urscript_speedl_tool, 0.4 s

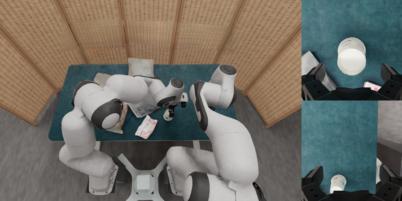R 328 844 425, 2 100 -2, -1 -2 -100, 85. L 146 1024 484, 0 100 0, 0 0 -100, 85. Camera 1141, 1 88 48, 100 -1 0

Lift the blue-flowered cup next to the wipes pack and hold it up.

speedl(in_tool([0.000, 0.000, 0.000, 0.00, 0.00, 0.00]), a=5) # right
rq_move(0) # right
speedl(in_tool([0.000, -0.002, 0.013, 0.00, 0.00, 0.00]), a=5) # left
rq_move(0) # left
